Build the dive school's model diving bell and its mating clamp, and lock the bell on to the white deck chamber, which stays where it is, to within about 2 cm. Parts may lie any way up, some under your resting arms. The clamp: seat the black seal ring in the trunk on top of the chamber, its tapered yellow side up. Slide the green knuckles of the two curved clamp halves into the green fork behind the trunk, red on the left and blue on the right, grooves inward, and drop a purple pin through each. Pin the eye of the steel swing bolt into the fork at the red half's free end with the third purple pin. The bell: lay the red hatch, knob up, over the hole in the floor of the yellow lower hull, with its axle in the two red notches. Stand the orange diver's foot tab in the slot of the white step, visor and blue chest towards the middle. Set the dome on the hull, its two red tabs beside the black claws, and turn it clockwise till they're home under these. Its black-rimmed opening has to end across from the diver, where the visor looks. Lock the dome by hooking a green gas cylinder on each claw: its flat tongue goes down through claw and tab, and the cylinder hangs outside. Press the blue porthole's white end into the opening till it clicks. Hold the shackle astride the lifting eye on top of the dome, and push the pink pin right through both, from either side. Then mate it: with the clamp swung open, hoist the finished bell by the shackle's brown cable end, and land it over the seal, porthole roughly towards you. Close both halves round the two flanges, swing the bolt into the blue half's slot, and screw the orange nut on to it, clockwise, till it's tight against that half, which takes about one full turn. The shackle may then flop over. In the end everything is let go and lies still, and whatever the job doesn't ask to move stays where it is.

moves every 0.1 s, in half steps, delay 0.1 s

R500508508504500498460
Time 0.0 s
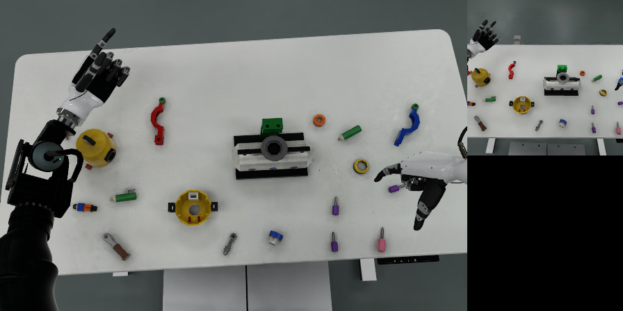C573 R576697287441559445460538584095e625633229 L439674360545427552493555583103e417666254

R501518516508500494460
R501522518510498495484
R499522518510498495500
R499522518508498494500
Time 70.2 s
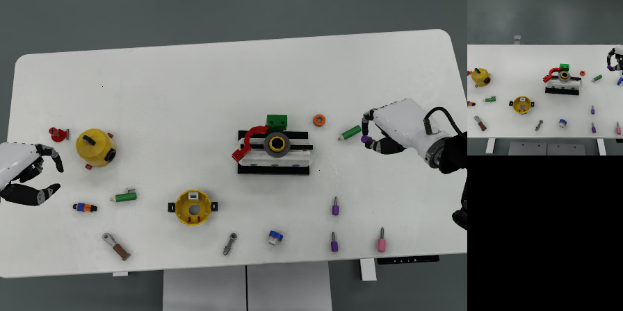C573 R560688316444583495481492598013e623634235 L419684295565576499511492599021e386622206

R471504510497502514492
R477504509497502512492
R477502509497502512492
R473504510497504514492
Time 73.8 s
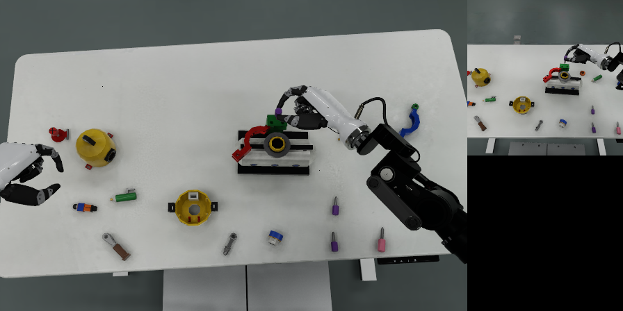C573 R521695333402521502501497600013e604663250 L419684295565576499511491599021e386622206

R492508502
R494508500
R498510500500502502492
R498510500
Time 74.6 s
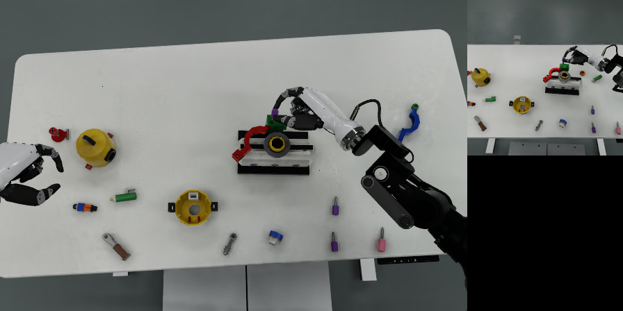C573 R520698334402520502502497600013e602665250 L419684295565576499511491599021e386622206

R498510500
R496510500500500502492
R496510500
R498510498
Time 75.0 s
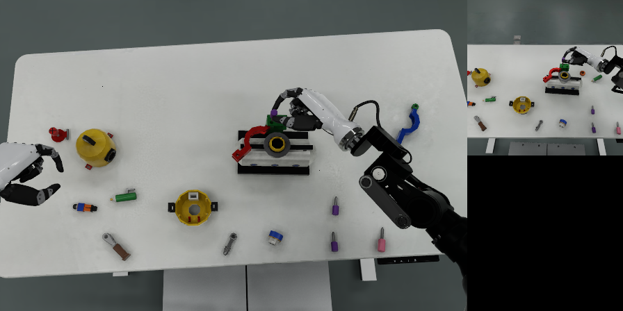C573 R519699334402519502502497600013e601666250 L419684295565576499511491599021e386622206

R498508498
R498506500
R500504500
hold
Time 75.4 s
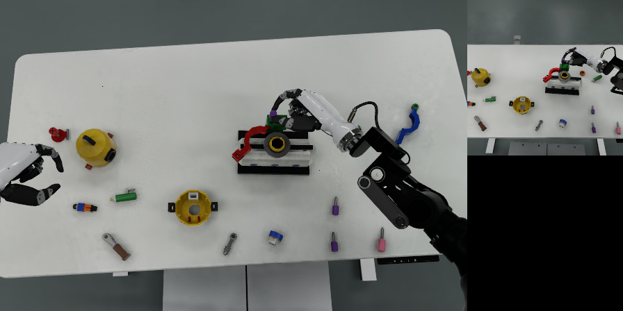C573 R519700334402519502502497600013e601666250 L419684295565576499511491599021e386622206

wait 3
R500504498500500502492
R502506498
R502508500
R500508500
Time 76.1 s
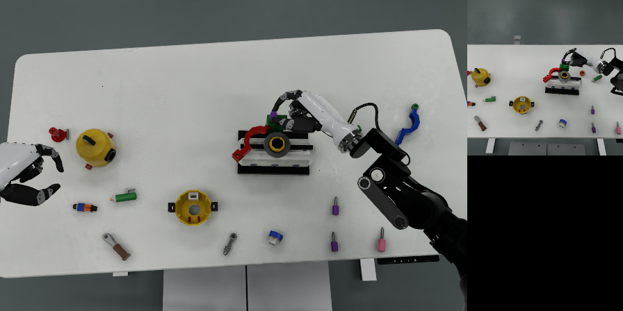C573 R519701334402518502502497600013e601667250 L419684295565576499511491599021e386622206

R498508500
R498506500
R498506500
R498508500
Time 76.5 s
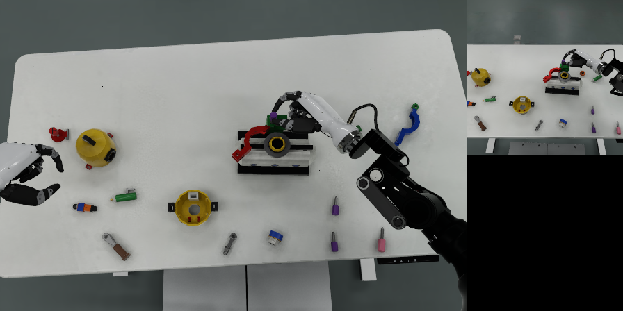C573 R519702334402518502502497600013e600667250 L419684295565576499511491599021e386622206

R500508498
R500508498
R500510498
R498512498
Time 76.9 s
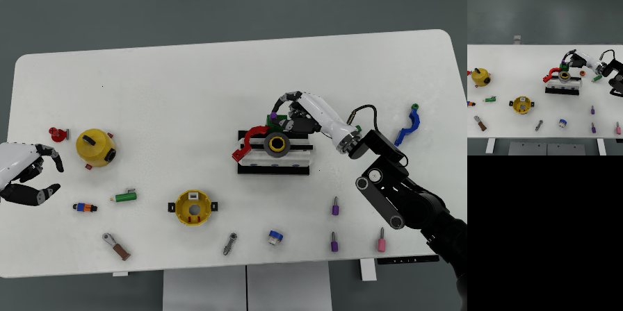C573 R519703334402518502502497600013e600668250 L419684295565576499511491599021e386622206

R498508498
R498504498
hold
hold
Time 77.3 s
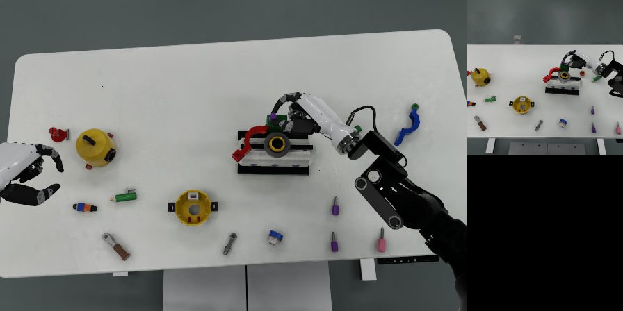C573 R519704334402518502502497600013e600668250 L419684295565576499511491599022e386622206

hold
R500504498
R500508498
R498510498
R498510498
R500508498
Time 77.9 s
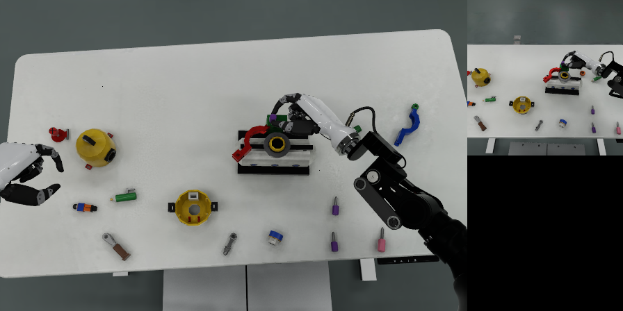C573 R519705334402518503502497600013e599669250 L419684295565576499511491599022e386622206

R500508498
R500508498
R498510498
R498508498
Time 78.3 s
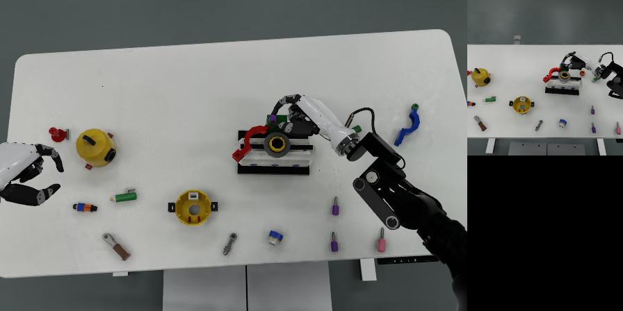C573 R519706334402518502502497600013e599669250 L419684295565576499511491599022e386622206

hold
hold
hold
R500502498502500500521
R500500498502500500521
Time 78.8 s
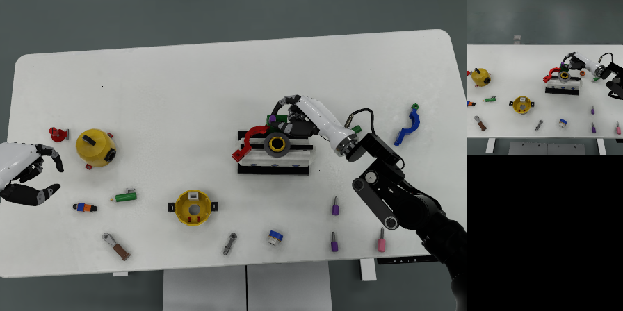C573 R519707334402518503502496600013e599669250 L419684295565576499511491599022e386622206

R500500500500500500514
R502494506500500502505
R502494506
R500496502
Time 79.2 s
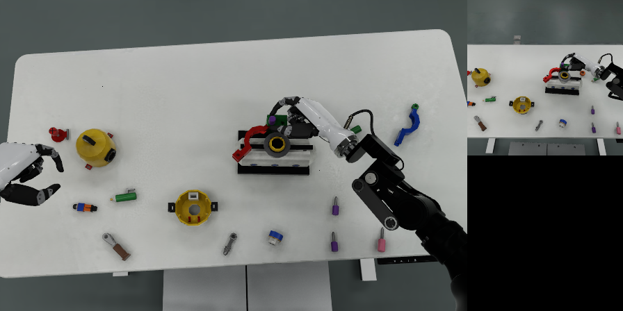C573 R519708334402518502501497600024e599670250 L419684295565576499511491599022e386622206

hold
hold
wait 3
R514498501500500500508
R524496499500500500508
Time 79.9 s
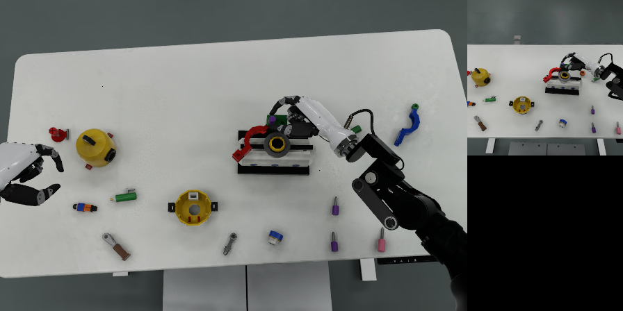C573 R519707334402517502501497600025e599670249 L419684295565576499511491599022e386622206

R532496500500502498506
R532498498
R524500497
R524498499500498496500
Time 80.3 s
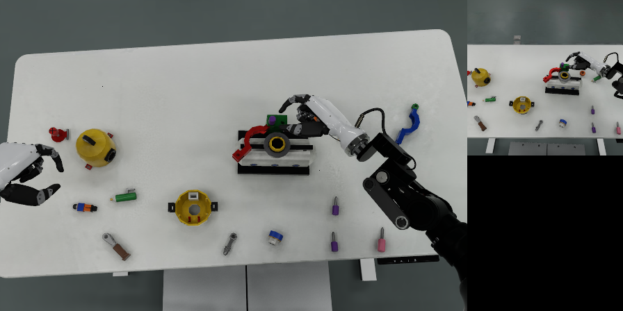C573 R525706334402518503502496600028e602668248 L419684295565576499511491599022e386622206

R524492499500496492500
R530488502503496490500
R530488502503498490500
R530490502503498490500
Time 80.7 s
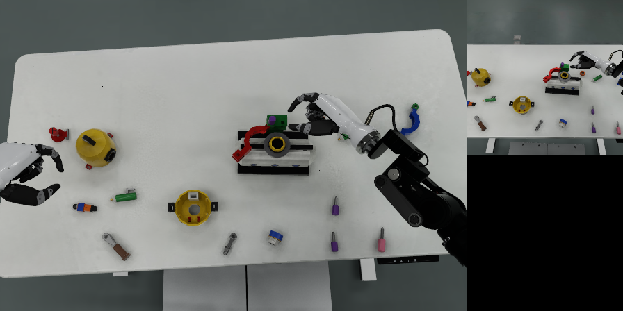C573 R530704334403522501499495600028e605665248 L419684295565576499511491599022e386622206

R528490502503496490500
R528490502503496488500
R528488502505496486500
R530488502505496486500
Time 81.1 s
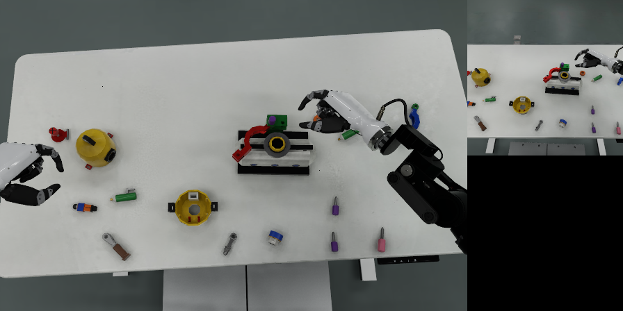C573 R535702334405530499496493600028e607662247 L419684295565576499511491599022e386622206

R530488504503496486500
R530488504503496486500
R524488503503496488500
R524490501503496488500
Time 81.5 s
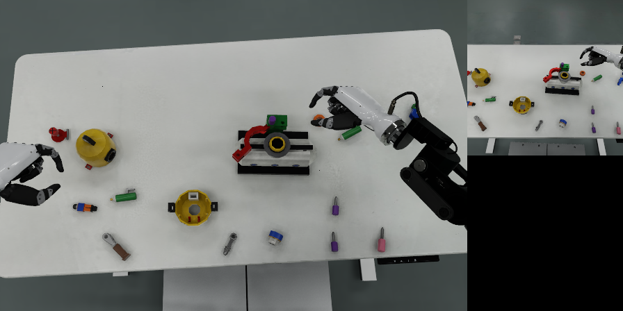C573 R540700335408539497493492599028e610657247 L419684295565576499511491599022e386622206

R526492502505496486500
R530492502505496486500
R530494502503494486500
R532494504503494486500
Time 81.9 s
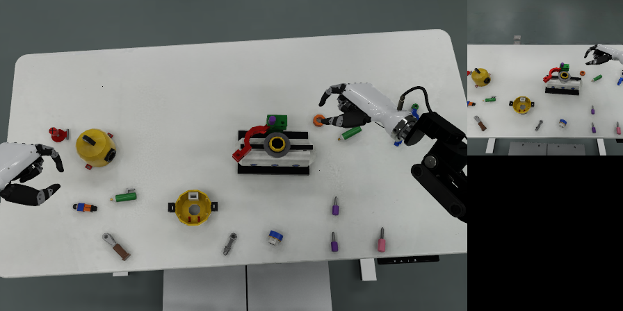C573 R546699335413548494488490599028e612653247 L419684295565576499511491599022e386622206

R522494503503498490500
R522496503503498490500
R526500502503496486500
R532496504505496486500
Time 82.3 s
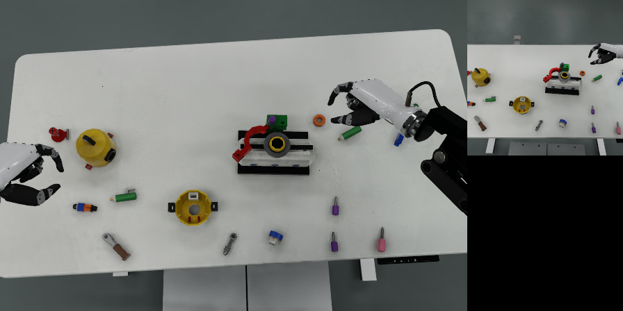C573 R550699335416554493485489598028e613651247 L419684295565576499511491599022e386622206

R532496502505496486500
R532498502503496484500
R522498503503496490500
R522496503503496490500
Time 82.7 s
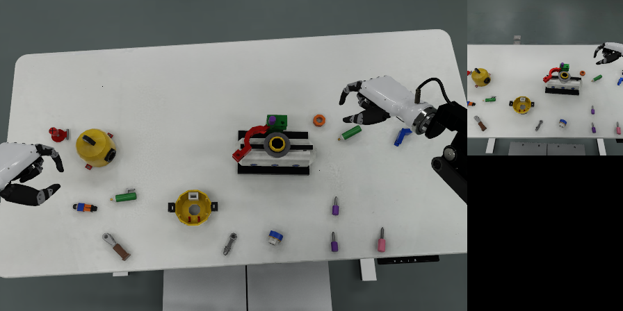C573 R556698335422562492481488597029e614648247 L419684295565576499511491599022e386622206

R528500502503496488500
R530496504505496486500
R532498504505496486500
R530498502503496486500
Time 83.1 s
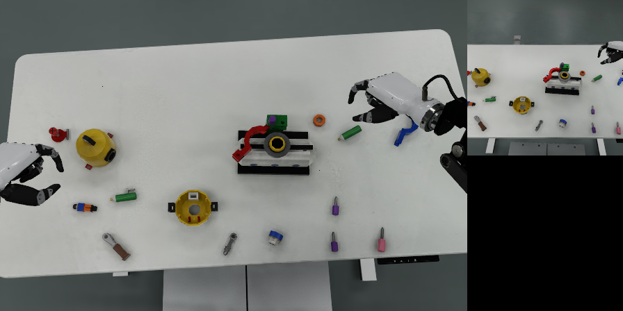C573 R562698336429570491475487596029e614645247 L419684295565576499511491599022e386622206

R522500501503498490500
R520498503503498490500
R526500502503496488500
R530496504503496486500
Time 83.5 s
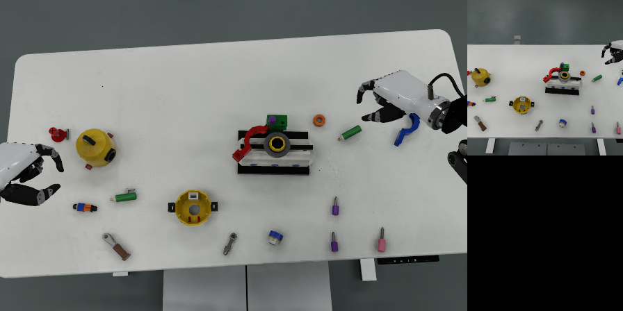C573 R566699336435576491472488595029e615643247 L419684295565576499511491599022e386622206

R532498504505496484500
R532496504505496486500
R522498501502498492500
R522498503503498490500
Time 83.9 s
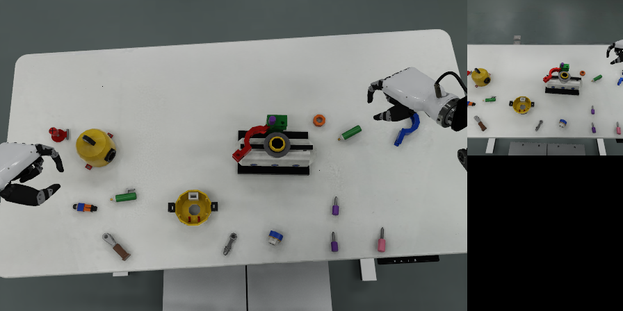C573 R572698337442581491469488594029e615641247 L419684295565576499511491599022e386622206

R526500502503494486500
R530496504505494486500
R530496504505496486500
R530496504505496486500
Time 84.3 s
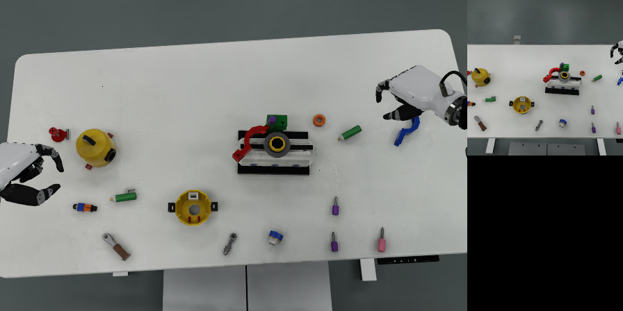C573 R577699337451587491464489593029e616640247 L419684295565576499511491599022e386622206

R520496503502498492500
R520498503502498492500
R526504502503496486500
R530502502505496486500
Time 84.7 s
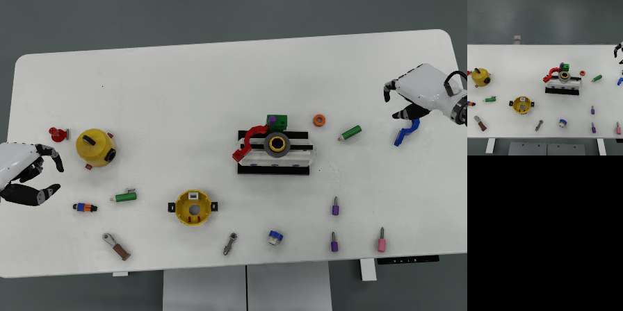C573 R582699337459591491461491591029e616638247 L419684295565576499511491599022e386622206

R530502504505496486500
R532504502503496486500
R520500503503496490500
R518506503502498492500
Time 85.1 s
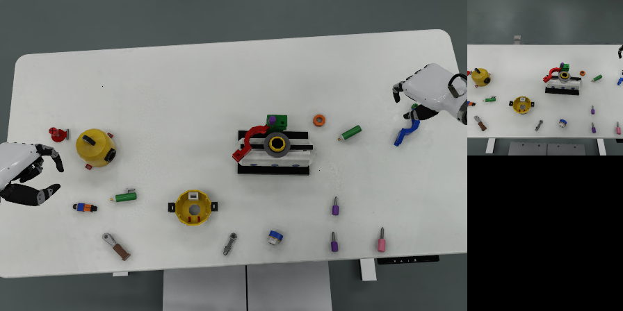C573 R587700338467594493457492590029e616637247 L419684295565576499511491599022e386622206

R520514501503498490500
R522520501503496490500
R522522501503496490500
R522524499503496490500
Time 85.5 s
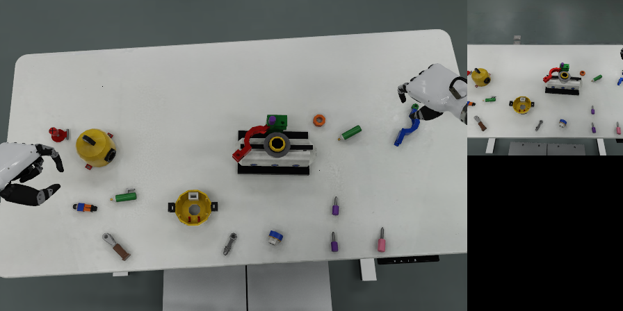C573 R591702338473596494455493589029e616638247 L419684295565576499511491599022e386622206

R520522499503496490500
R518520499501498490500
R514522499500498492500
R514526501502498494500
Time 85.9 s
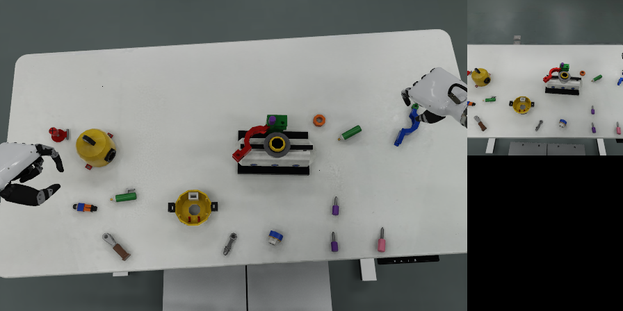C573 R595706338481598495452495587029e616639247 L419684295565576499511491599022e386622206

R516530499500498494500
R514530499500498492500
R512530501500498492500
R512530499500498494500
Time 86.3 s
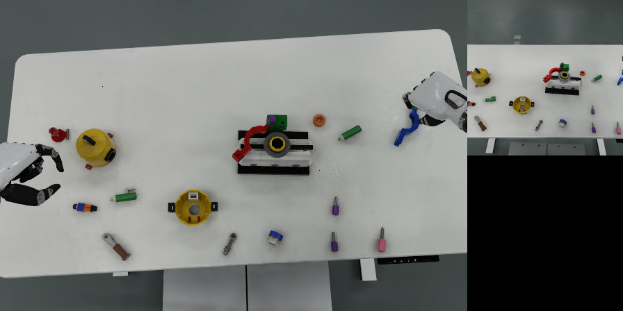C573 R598711339485599496450496587029e615640248 L419684295565576499511491599022e386622206

R514528499500498494500
R512526499502498494500
R508520500
R508520498500500496500
